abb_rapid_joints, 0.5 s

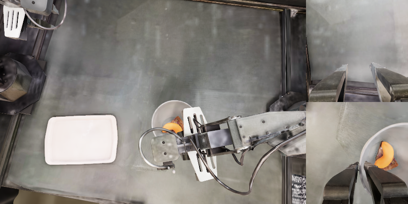R joints 19 -3 22 0 51 1, -128 -89 140, -11 30 -95, 95 32 -1, 6. L joints 32 -42 43 3 64 34, 138 280 207, 25 -35 -90, -96 2 -28, 33. Camera -162 -25 698, 24 4 -97, 15 -99 0
T_ROB_R: MoveAbsJ [19.3,-2.6,21.9,0.2,50.8,0.9], vmax, fine, tool0;
T_ROB_R: g_MoveTo 5.8;
T_ROB_L: MoveAbsJ [32.4,-42.5,42.6,3.0,64.1,34.3], vmax, fine, tool0;
T_ROB_L: g_MoveTo 32.7;

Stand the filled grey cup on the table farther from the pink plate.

T_ROB_R: MoveAbsJ [30.4,-7.4,27.9,-3.1,50.1,8.9], vmax, fine, tool0;
T_ROB_R: g_MoveTo 0.0;
T_ROB_L: g_MoveTo 32.3;
